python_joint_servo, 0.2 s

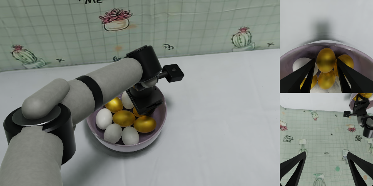R joints 50 71 127 -142 6 -67 -67, 279 -248 400, 80 3 -60, -1 100 3, 89. L joints -61 1 -78 -59 28 53 -38, 482 -24 47, 2 -11 -99, -97 -26 1, 47. Camera 23 81 848, 53 -10 -84, -19 -98 0
right.servo_j([0.881, 1.232, 2.218, -2.477, 0.106, -1.170, -1.168])
right.gripper.move(0.089)
left.servo_j([-1.066, 0.024, -1.359, -1.036, 0.486, 0.925, -0.657])
left.gripper.move(0.047)

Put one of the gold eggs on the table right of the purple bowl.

left.servo_j([-1.033, 0.003, -1.357, -1.001, 0.465, 0.904, -0.644])
left.gripper.move(0.048)
